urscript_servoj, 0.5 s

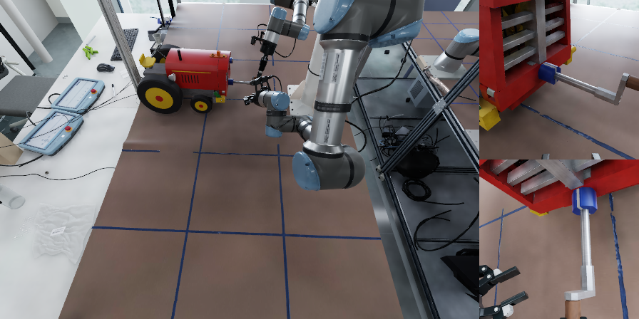R joints 14 -66 112 -56 86 88, 312 -3 171, 29 54 -79, -3 -82 -57, 15. L joints -17 -101 -99 -167 -82 -20, 358 126 135, 41 -71 -58, -87 -50 0, 43. Camera 375 1114 1009, 2 -56 -83, -100 -3 0
servoj([0.2383, -1.1525, 1.9498, -0.9759, 1.5057, 1.5399]) # right
rq_move(211) # right
servoj([-0.3007, -1.7610, -1.7275, -2.9199, -1.4314, -0.3497]) # left
rq_move(131) # left

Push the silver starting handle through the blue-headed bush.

servoj([0.2852, -1.1331, 1.9165, -0.9607, 1.5518, 1.5319]) # right
rq_move(255) # right
